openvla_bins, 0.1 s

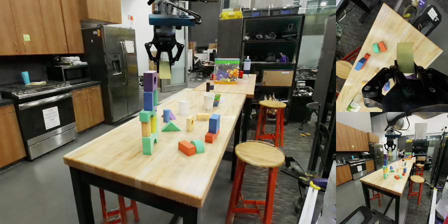R -15 -150 717, -3 94 35, -99 2 -13, 37. Camera 424, -1 -95 -30

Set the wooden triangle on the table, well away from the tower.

131 138 127 128 122 125 0
